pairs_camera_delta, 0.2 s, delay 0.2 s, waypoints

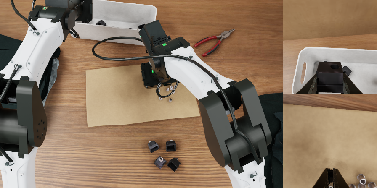R 46 -41 984, -8 19 98, 98 -16 11, 7. L -171 -258 950, 7 -41 91, 100 8 -4, 26. Camera 910, -2 -42 -91

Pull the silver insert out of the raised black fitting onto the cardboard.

R: position x=+2 y=+7 z=+10 rotation rx=-1.2 ry=+0.9 rz=-0.8 grip=-7 | L: position x=-9 y=-2 z=+39 rotation rx=-2.0 ry=+0.8 rz=+0.3 grip=-26
